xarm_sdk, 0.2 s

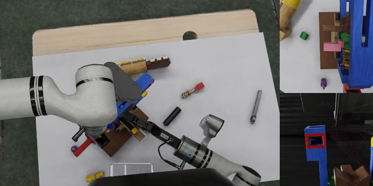R 240 26 215, 59 81 1, 0 1 -100, 21. L 201 126 237, -14 18 -97, -78 -63 0, 22. Camera 147 14 1018, 19 -2 -98, -11 -99 0
right.set_servo_cartesian([239.8, 26.2, 215.2, -89.4, 0.1, -36.2])
right.set_gripper_position(291)
left.set_servo_cartesian([200.8, 125.9, 237.3, 180.0, 13.0, -51.1])
left.set_gripper_position(296)

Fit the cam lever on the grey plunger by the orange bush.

right.set_servo_cartesian([229.6, 37.3, 215.3, -89.4, 0.1, -34.1])
right.set_gripper_position(0)
left.set_servo_cartesian([200.7, 124.9, 235.4, 179.7, 12.9, -51.2])
left.set_gripper_position(0)
